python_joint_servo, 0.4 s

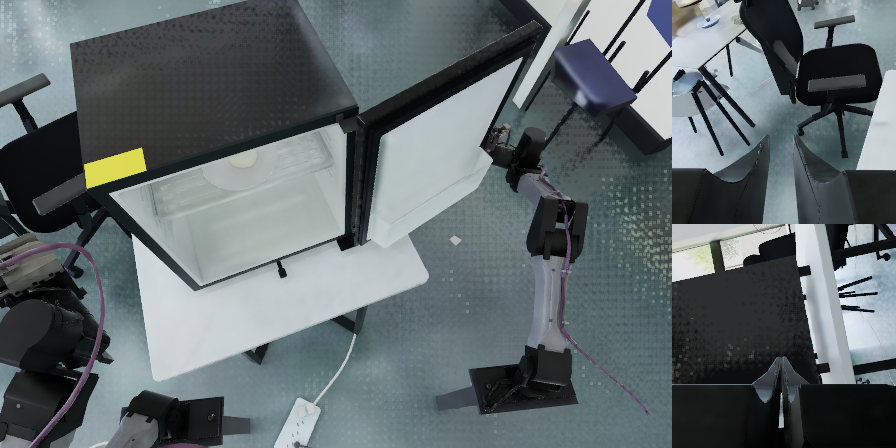R joints -14 162 125 20 -70 85, 620 -383 80, 55 83 -9, -20 2 -98, 0. L joints -19 40 62 -21 -61 16, 211 491 409, 75 67 1, 64 -72 -26, 17. Camera -46 41 965, 46 -5 -88, -10 -99 0
right.servo_j([-0.251, 2.822, 2.189, 0.345, -1.229, 1.477])
right.gripper.move(0.000)
left.servo_j([-0.330, 0.691, 1.077, -0.361, -1.060, 0.288])
left.gripper.move(0.017)

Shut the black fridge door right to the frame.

right.servo_j([-0.328, 2.574, 2.037, -0.299, -1.293, 0.980])
